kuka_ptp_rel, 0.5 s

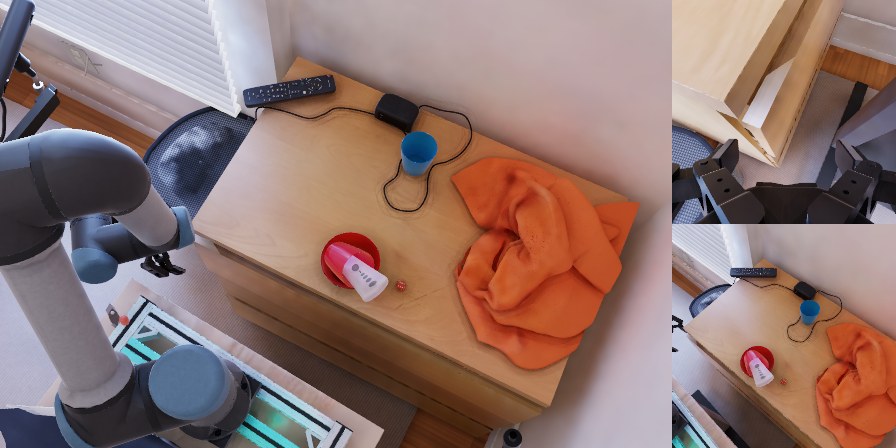R joints -136 -57 137 -156 -122 115, 245 240 -66, 22 -53 -82, -92 -39 0, 85. Camera -46 -288 1323, 34 18 -93, 47 -89 0

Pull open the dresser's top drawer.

PTP_REL {A1 -0.60, A2 0.39, A3 0.70, A4 -1.46, A5 -0.15, A6 -0.69}
